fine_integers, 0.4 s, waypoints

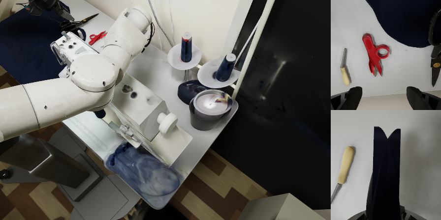R 565 7 68, 15 50 -85, 17 -86 -48, 13. L 484 242 161, 43 -7 -90, 17 99 0, 44. Camera 153 -562 789, 35 28 -89, 64 -77 1
56452,699,6789,-26080,-1655,-2590,1300,48375,24209,16109,2308,26838,-537,4442

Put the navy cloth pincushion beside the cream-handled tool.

56931,2122,2381,-26167,-674,-2417,0,48121,23746,16594,2286,26849,-536,4452
